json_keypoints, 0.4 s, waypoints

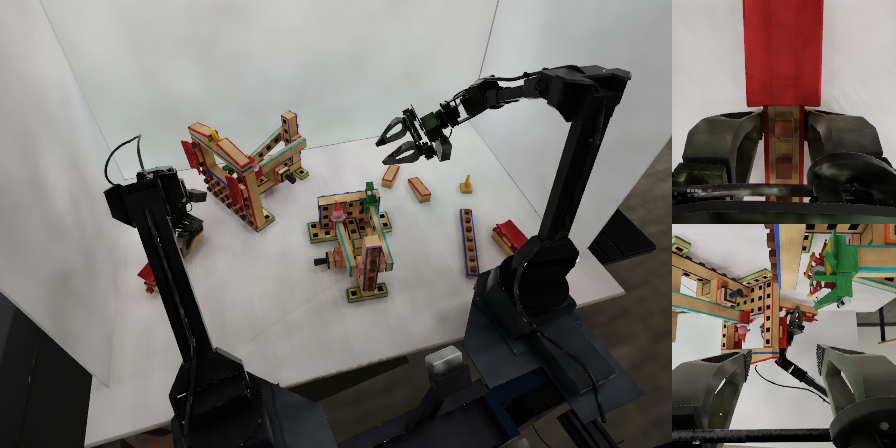R 405 -183 241, 18 84 -51, -98 20 -1, 55. L 470 342 37, -23 17 -96, 69 73 -3, 31. Camera -220 190 828, 60 -24 -76, -38 -92 -1
{"right": {"points": [383.3, -284.5, 301.5, 441.4, -190.8, 241.0, 367.8, -175.5, 240.6]}, "left": {"points": [497.2, 321.1, 152.3, 487.7, 360.5, 36.5, 452.5, 323.4, 38.0]}}

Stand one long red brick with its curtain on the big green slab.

{"right": {"points": [390.5, -251.5, 309.6, 437.0, -149.4, 252.7, 362.9, -151.9, 238.0]}, "left": {"points": [473.2, 316.3, 223.5, 432.3, 315.5, 110.3, 427.2, 296.5, 114.0]}}
